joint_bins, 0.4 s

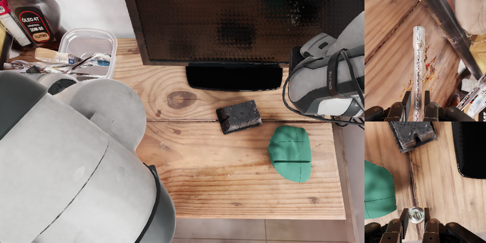R joints -21 23 6 -141 -10 163 -88, 460 -386 115, -1 -1 -100, 99 -13 0, 24. L joints -62 55 40 -143 -34 195 -137, 508 329 96, 40 50 -76, 59 49 64, 22. Camera 153 -60 884, 31 1 -95, 1 -100 0

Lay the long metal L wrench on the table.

128 128 128 128 128 128 128 0 115 130 135 127 122 115 121 1
